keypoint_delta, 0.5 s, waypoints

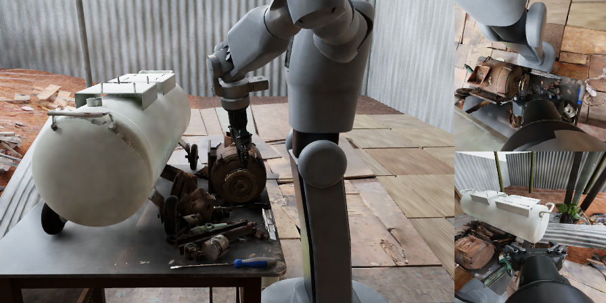R -42 229 1718, -75 58 -33, -41 -1 91, 102. L 47 385 1099, 13 97 22, 30 17 -94, 24. Camera 572, 0 30 95, 100 0 0

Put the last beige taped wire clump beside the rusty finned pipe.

L467451569507499498505497506
